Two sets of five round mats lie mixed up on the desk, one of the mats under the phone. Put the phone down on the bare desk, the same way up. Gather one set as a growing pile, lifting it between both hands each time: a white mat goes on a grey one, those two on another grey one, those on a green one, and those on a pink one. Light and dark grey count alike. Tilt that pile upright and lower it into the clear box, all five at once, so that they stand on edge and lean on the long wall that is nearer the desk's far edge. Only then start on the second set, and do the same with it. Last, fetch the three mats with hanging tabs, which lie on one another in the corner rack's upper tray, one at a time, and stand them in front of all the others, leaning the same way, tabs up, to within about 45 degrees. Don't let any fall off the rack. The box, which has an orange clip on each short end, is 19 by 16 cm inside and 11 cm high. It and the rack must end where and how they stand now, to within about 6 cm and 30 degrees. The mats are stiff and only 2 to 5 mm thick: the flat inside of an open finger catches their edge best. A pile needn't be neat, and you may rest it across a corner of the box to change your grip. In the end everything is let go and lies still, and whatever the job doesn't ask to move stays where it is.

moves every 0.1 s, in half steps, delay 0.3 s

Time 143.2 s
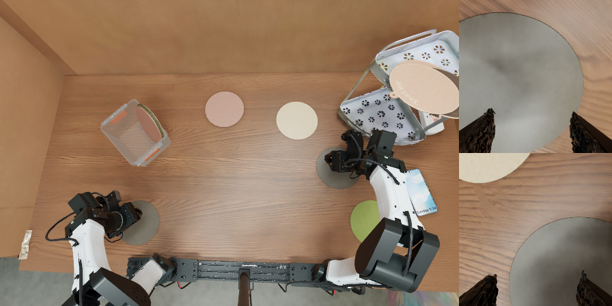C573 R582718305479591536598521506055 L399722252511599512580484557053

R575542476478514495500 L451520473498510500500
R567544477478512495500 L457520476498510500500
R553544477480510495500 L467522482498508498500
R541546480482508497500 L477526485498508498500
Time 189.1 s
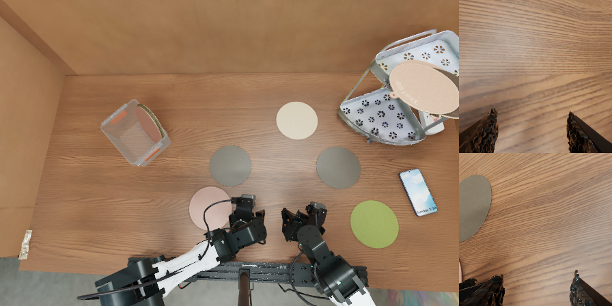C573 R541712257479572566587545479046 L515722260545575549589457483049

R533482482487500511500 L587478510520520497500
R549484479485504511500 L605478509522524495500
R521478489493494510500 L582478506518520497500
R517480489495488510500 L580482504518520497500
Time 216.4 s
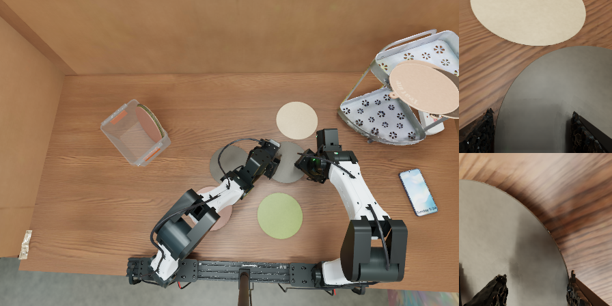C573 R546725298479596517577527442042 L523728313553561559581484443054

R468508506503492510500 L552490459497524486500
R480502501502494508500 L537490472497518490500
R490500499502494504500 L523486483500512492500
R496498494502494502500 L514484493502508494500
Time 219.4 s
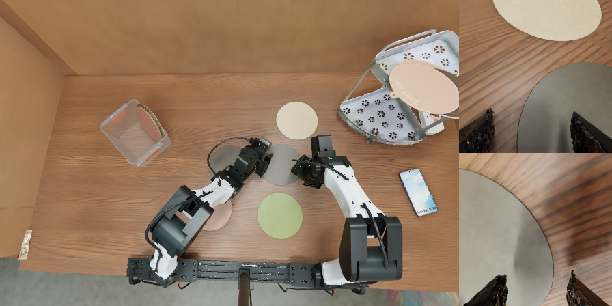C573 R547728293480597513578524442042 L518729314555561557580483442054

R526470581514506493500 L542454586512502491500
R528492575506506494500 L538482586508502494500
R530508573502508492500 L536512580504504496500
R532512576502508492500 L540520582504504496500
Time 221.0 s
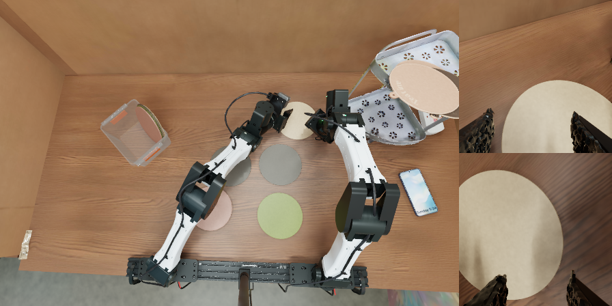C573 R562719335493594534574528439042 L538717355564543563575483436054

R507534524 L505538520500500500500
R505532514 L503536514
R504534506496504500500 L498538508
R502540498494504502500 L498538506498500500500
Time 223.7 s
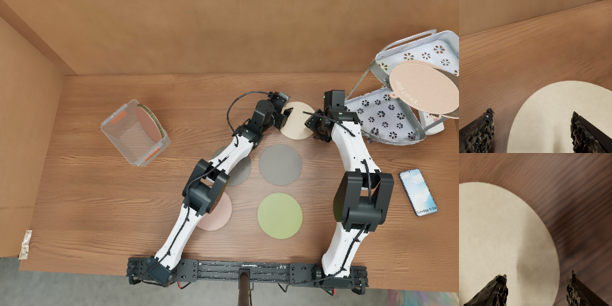C573 R564728337495595532572525436042 L540724359565542563574483435054

R498516496 L493548488492500504500
R498508498 L493546488494500504500
L493542488494500504500
L493542488492500504500
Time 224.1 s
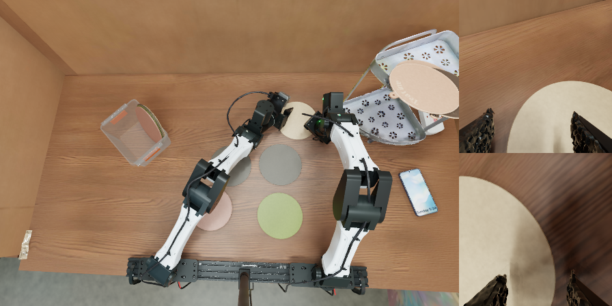C573 R564731336495595530572524435042 L540725359565542563574483435054

L493542488492500504500
L493542488492500504500
L493542488492500504500
L493538488492500504500
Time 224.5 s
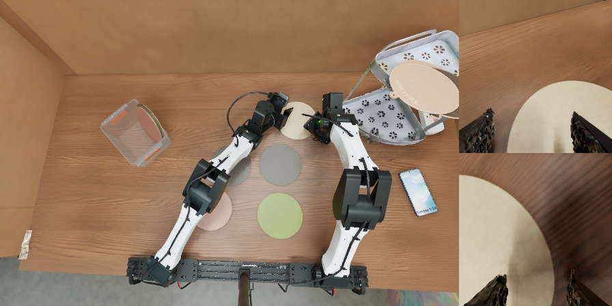C573 R564731336495595530572524435042 L540725359565541564574483435054

L493530488494500504500
L496520492
L498508496
hold
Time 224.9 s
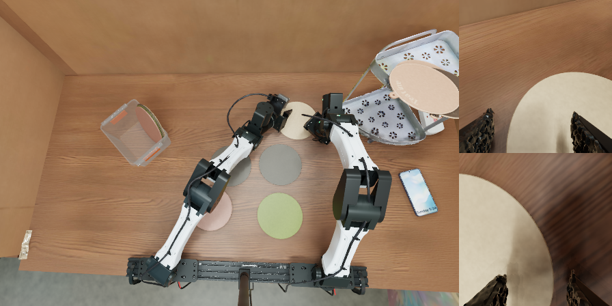C573 R564731336495595530572524435042 L539729358565544563574483435054

hold
hold
hold
hold
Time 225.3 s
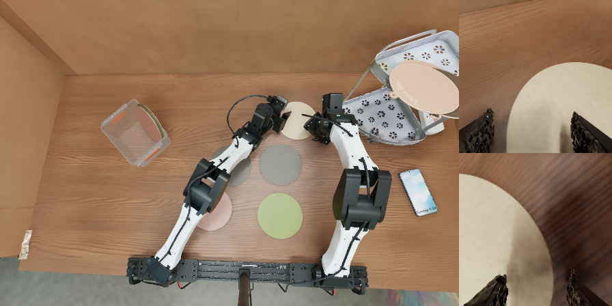C573 R564731336495595530572524435042 L539730357564545562574483435054

hold
R496504502 L506516498
R490510507 L510536493
R488512507 L512538491
R486514505 L509536489
R488512507 L509538486
R486516509 L513542483494500502500
R483516513 L521544475492502502500
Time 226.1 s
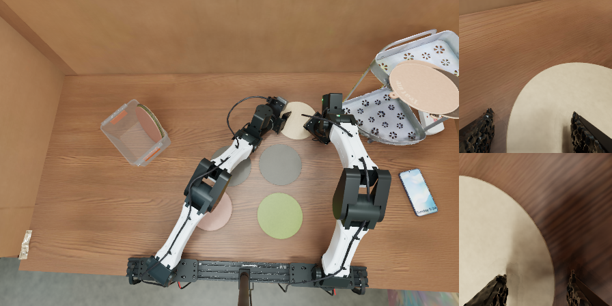C573 R564732337495595531572524435042 L539731358565542563574483435054

R477514515500498502500 L526544469492504502500
R475514515502496504500 L532540460490510503500
R473512515502494506500 L536538454488514501500
R467496516505492510500 L541522450488518499500
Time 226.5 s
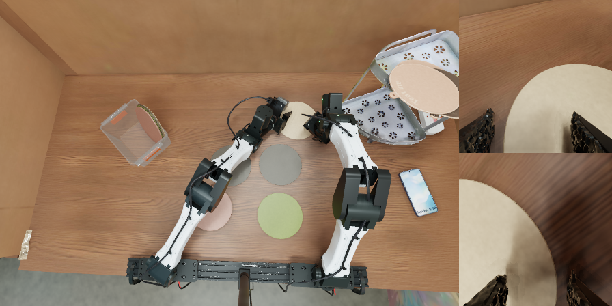C573 R564732338495595532571526435042 L541731357566541563574484434054

R461478520507490512500 L553504441488524499500
R455456522511490511500 L563486437488526497500
R451432529515490511500 L573462434490528495500
R451416529517490511500 L573448436492528492500
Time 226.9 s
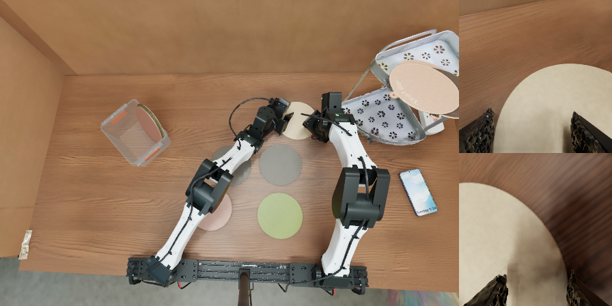C573 R563731339494594533571528436042 L541731357566541563573484434054

R452402531519490511500 L573436440493528490500
R451398529521490511500 L571428442495526490500
R449396527521492511500 L571420442499526488500
R447394519521492511500 L567408440501524486500
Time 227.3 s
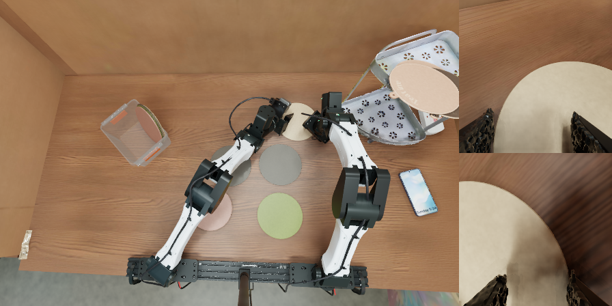C573 R563731337493595530571526435042 L541731355566545560573483434054

R446396511521492511500 L565398435503524486500
R440402501519490511500 L560392427503524486500
R435414487517490511500 L560386423505524484500
R437432491513490511500 L565392433507522484500
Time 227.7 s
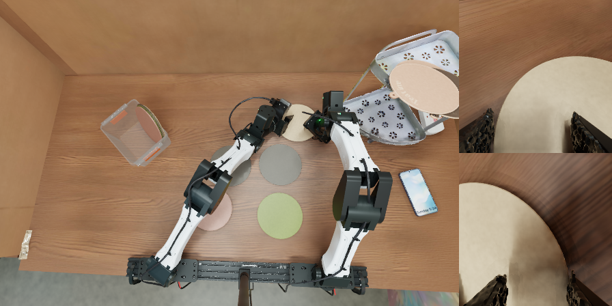C573 R563726336493595531571526435042 L540731353566548558572482434054

R435442491515492511500 L564402429507522482500
R433450487515492511500 L560410421509524482500
R429450478515492511500 L556414411507524484500
R429446480517490511500 L555410409507524484500
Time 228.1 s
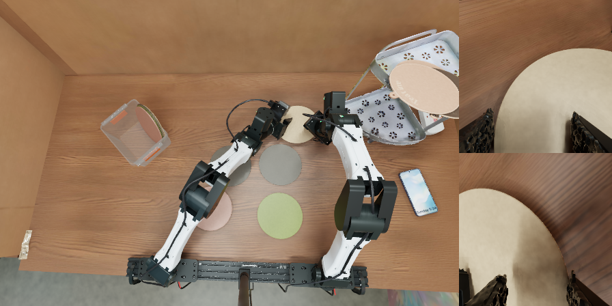C573 R561722333493594532571527435042 L539727349566548558572481433054

R429444478517490511500 L555406409507524482500
R429446478517492511500 L555406407507524482500
R427450474517492513500 L555410403505524482500
R426452472517492513500 L555414401505524482500
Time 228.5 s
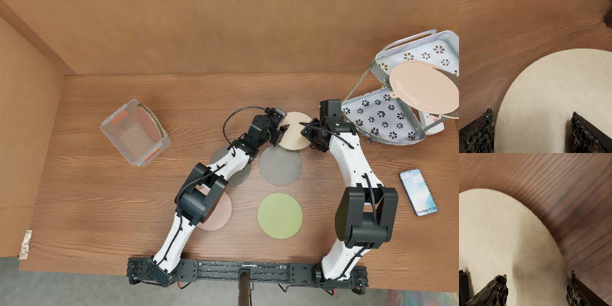C573 R557722325493594532571527435042 L535727340566548558572482433054

R424452470515492513500 L555414397505526482500
R424452470515492513500 L555414397505526482500
R422454470517492515500 L553416395505526480500
R422454468517492517500 L555418393505528480500
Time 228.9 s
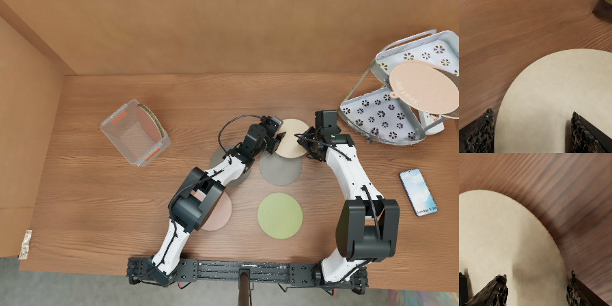C573 R554722317494594532571527435042 L531727333566548558572482433054

R422456466515492517500 L554422389505530480500
R420454466515492517500 L552424389503530480500
R422454470515490517500 L555424393503530480500
R425454474517490517500 L555426397503530480500
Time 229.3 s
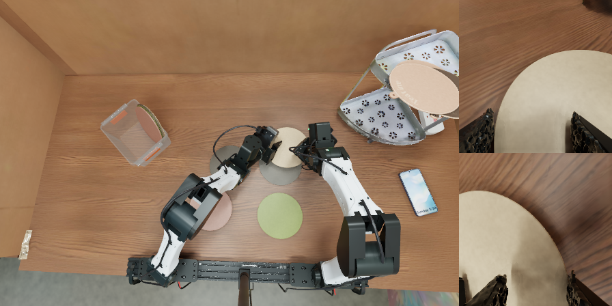C573 R549722307494594533570527434042 L526726323565547559573483433054

R431470488517490517500 L561446411501530480500
R436486497515488517500 L564468419499532480500
R440494507511488517500 L568482428497532482500
R443496513509488518500 L571498432495532486500
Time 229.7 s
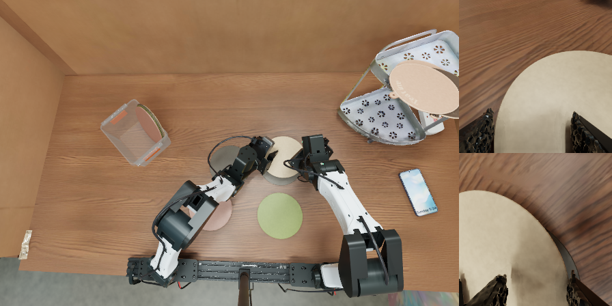C573 R546722300495594533571527435042 L523726316565547559573483434054

R470506502502492508500 L536516462496516494500
R503522488496500496500 L484532509496494502500
R505516490 L481524513498492500500
R513514485494502492500 L471506528502486500500
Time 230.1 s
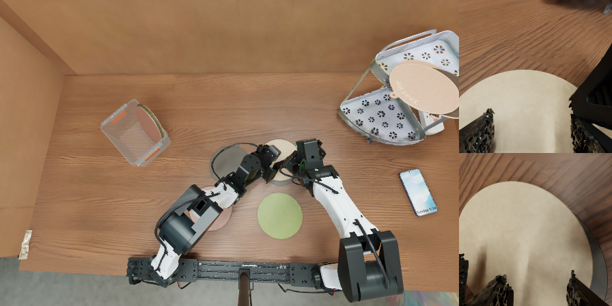C573 R541724301488592537571534438042 L531725308574543552564480426054

R519512487493502490500 L466496536504482502500
R523512485493502488500 L464492540504480504500
R523512483493502488500 L466490538506480504500
R525510485495502488500 L472490533506482502500
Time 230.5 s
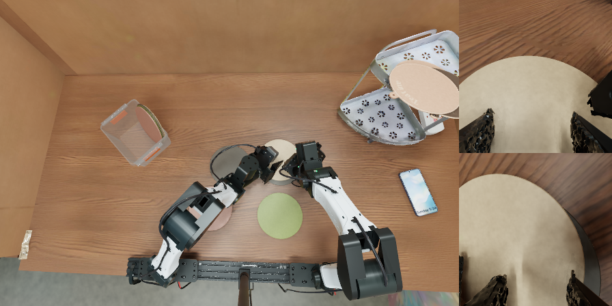C573 R541726299489593534571532438042 L528729310572544553566480428054

R525504487497502488500 L475488525504486502500
R525500485497500490500 L479484521502490502500
R523494485498500492500 L479482517502492500500
R521488485500500492500 L481478517504492500500
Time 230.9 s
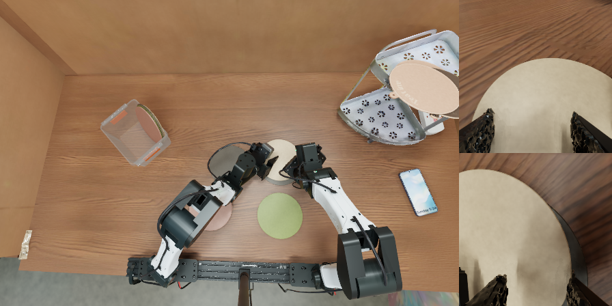C573 R543729296492595531572528436042 L523729314567545559571482432054

R519480489502500494500 L479474517504492500500
R518476493504500494500 L479474517504492500500
R516474499506500496500 L479474517504492500500
R512478503508500496500 L485474517504494500500
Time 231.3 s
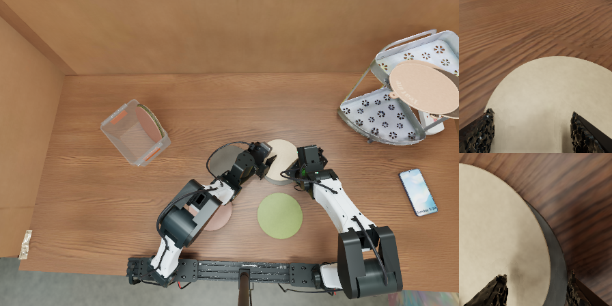C573 R545730293493596528572524435042 L522730314567546559572482433054

R510480501506500496500 L487474515504494500500
R510480503506500496500 L487474515504494500500
R508478506508500496500 L487474515504494500500
R508482506506500496500 L491474514504494498500
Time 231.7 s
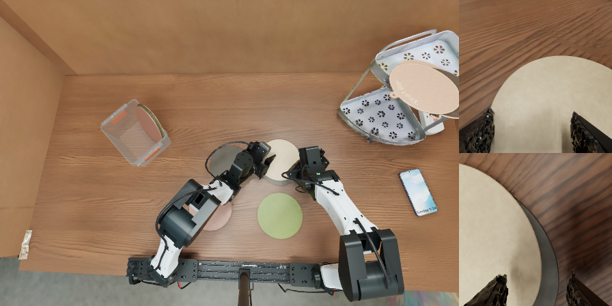C573 R546730293493596528572524435042 L522730314566546559572482433054

R508490502 L500474508506498498500
R506498500 L506480504
L506490500
L506498500
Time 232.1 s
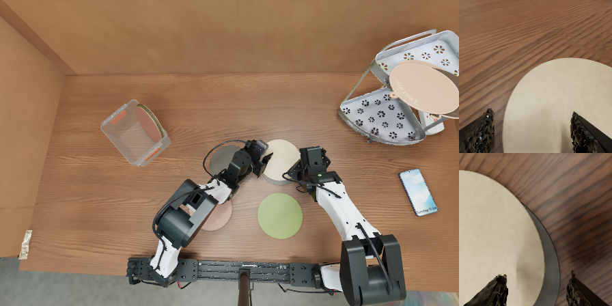C573 R546727293494595530572525435042 L519728316564546561574482435054

L504498500
L504498500
hold
hold
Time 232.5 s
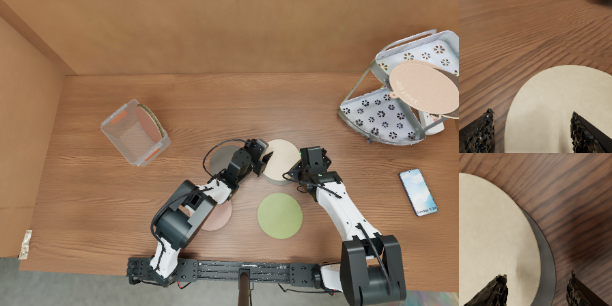C573 R547727293495595530572524435042 L519727316564545562574483435054

R498486508502498500500 L504480504502500498500
R497474514504498502500 L506462506504500496500
R497468524504488502500 L508440508496494494500
R496462536504480504500 L512426507486488495500
R494468538502470506500 L512432505476482495500
R490478535498462506500 L518438503474478493500
R488492531496458508500 L514452499468476494500
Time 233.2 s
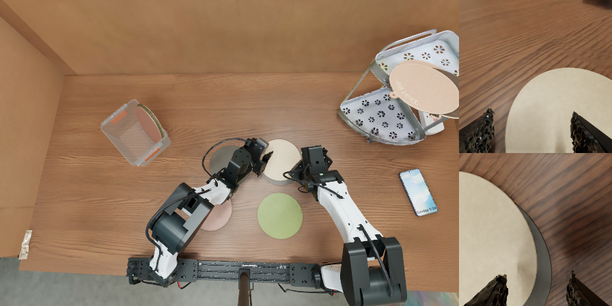C573 R548723294495596529576522438042 L518722315561552560576481438054

R487502527492456508500 L512466497464474494500
R487506525492454508500 L510470497464472494500
R485504527494454508500 L512468497466472492500
R483504527494456508500 L512484497466474494500
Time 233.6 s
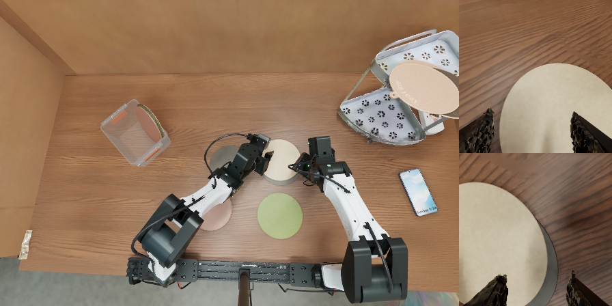C573 R549720298490596526584522450042 L518719312553565554582474450054

R483508525494460508500 L512500497466474498500
R485510527495460510500 L512506495464474500500
R487510527495460510500 L514514491462474500500
R487510527495458510500 L511520489460474502495
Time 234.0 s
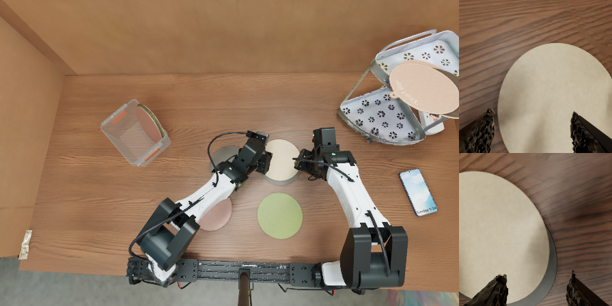C573 R549720300485597520592521467041 L517719309545577544589468466054

R487510527495456510500 L511524487456474502495
R487514529495456510500 L515520485456474500500
R487516529495456510500 L517518487456472498500
R487520529495456510505 L517522485456472498500
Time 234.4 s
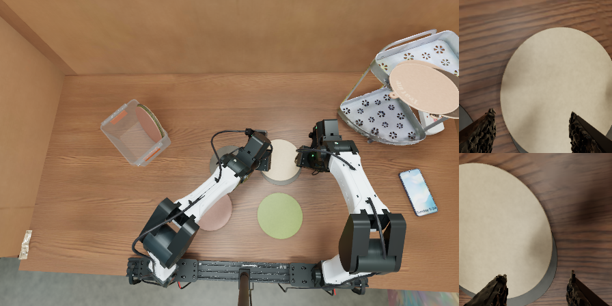C573 R550720302480597512596521484041 L515719306535588532593468484049

R487522527495456512505 L515526485454472500500
R487526525497464512500 L515532487462476498500
R487528521499472510500 L518534493472480495500
R487528515499480510500 L512534495478484497500
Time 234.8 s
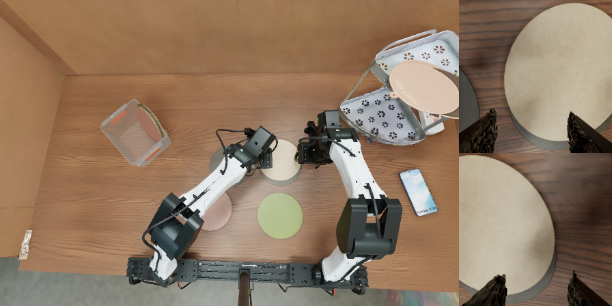C573 R550721306477597503597523505045 L515720302528595514596471504049

R486526507497488510500 L508534496482488499500
R486526499494494508500 L504534496486492499500
R486526495492498508500 L500534496488494501500
R488526495492498508500 L500534496490494501500
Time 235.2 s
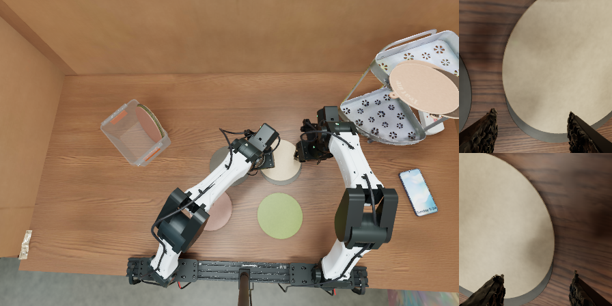C573 R550724307476597500596524515045 L516722301528596508595471511049

R488526495492498508500 L500534496490494501500
R486526495492500508500 L498534496490494501500
R486526495492500508500 L498534496490494501500
R488526495492500508500 L498534494490494501500
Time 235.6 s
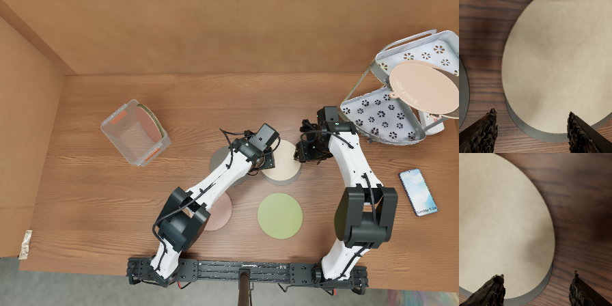C573 R550724307476597500596524515045 L516722301528596508595471511049

R488520495492500506500 L498534494488494503500
R492510496496500506500 L496532494490496503500
R494502502 L498520496492498502500
R496498502
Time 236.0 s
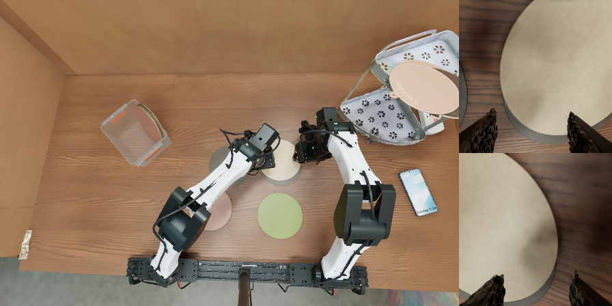C573 R549727306474596497595527514045 L516725301528596506595471513049

L502496500
L504494504
L504494504
L504494504
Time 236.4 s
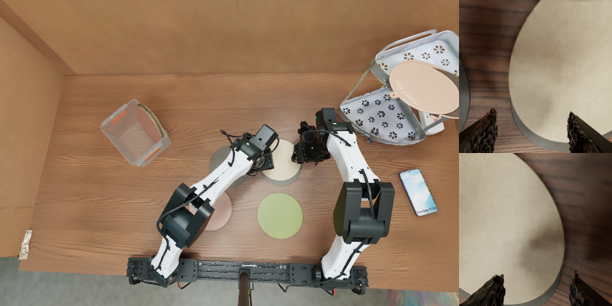C573 R548727306472596496595528514045 L516727300527596503595473515049

L504494504
L502496504
hold
hold
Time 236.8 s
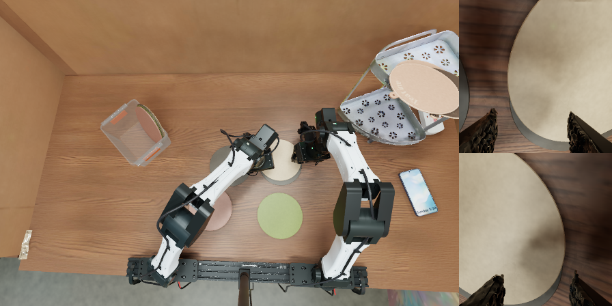C573 R548727306472596496595528514045 L516726300527596504595472515049

hold
R502506500 L500508500
R502512498 L498514498
R502516496 L498518498
R500522494 L496522496
R499526488494500498500 L492528492
R499526486494500498500 L489532489496500504500
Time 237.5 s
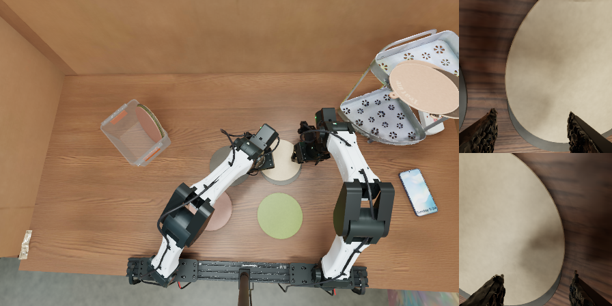C573 R548727307472596498595528515045 L517727301528596504595472515049

R501520488 L485532483494500506500
R501514490 L485530485494500506500
R499512490 L487524485494500504500
R499512490 L487522485496500504500
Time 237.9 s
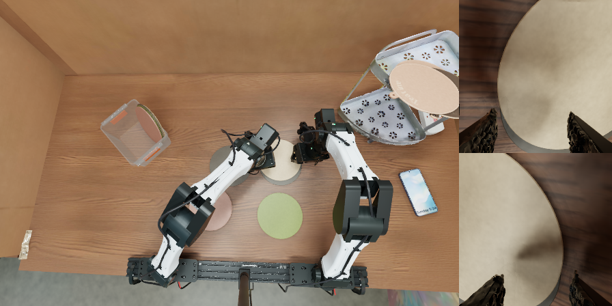C573 R548729306472596496595528515045 L517728302529596505595471515049

R499510490 L487520487
R500506494 L487520487496500504500
R500504496 L489514489
R500504498 L494508494
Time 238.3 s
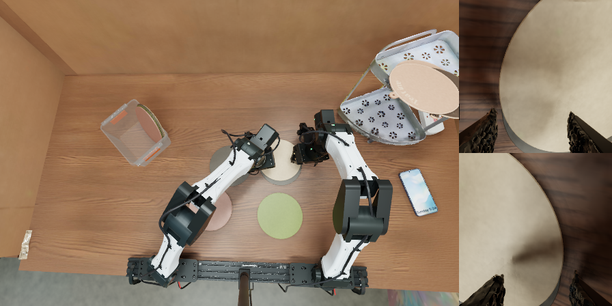C573 R548730306472596496595528514045 L517729301528596505595471515049

L496504498
hold
hold
hold
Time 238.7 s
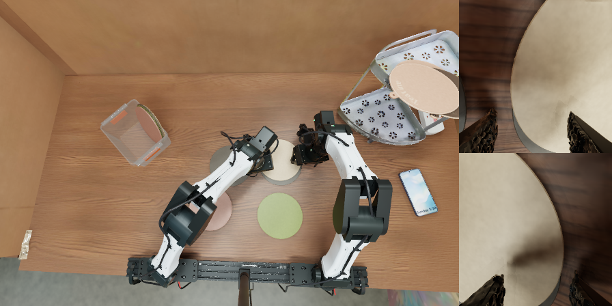C573 R548731305472596495595528514045 L516731300527596503595473515049

hold
R496506500 L504504500
R490512499498502500500 L510510499
R488512497 L512512497
R488510495 L512514495
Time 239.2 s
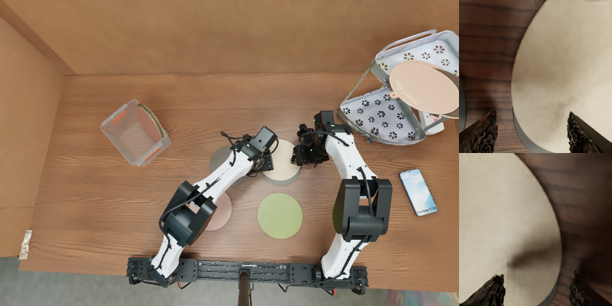C573 R549731306473596496595528514045 L516731300527596504595472515049

R484512495 L514512497
R482514493 L518514497
R476512491 L522512499
R471512489498496504500 L528512499498500498500
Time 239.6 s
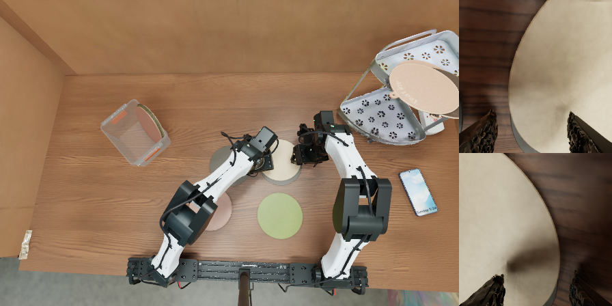C573 R549732306473596496595527512045 L516731300527596504595472515049

R465510488498496508500 L534510498498502496500
R459510486497494512500 L536510498498504494500
R453508484495492516500 L536510498500504492500
R447506483495492520500 L538508496497506490500
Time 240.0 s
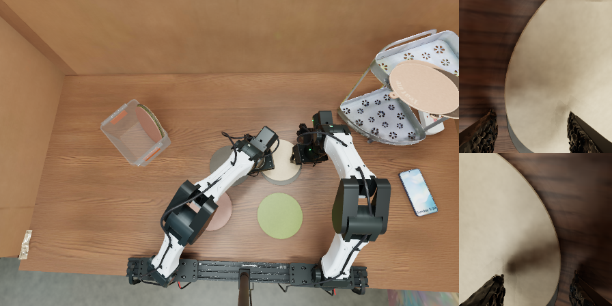C573 R548732306474596497596526511045 L518731301528596504595472516049

R441500483495492522500 L542498496497508486500
R443494483495492524500 L548488494499510484500
R437486487495490526500 L556474493501510480500
R431478490498490530500 L566458495501512476500
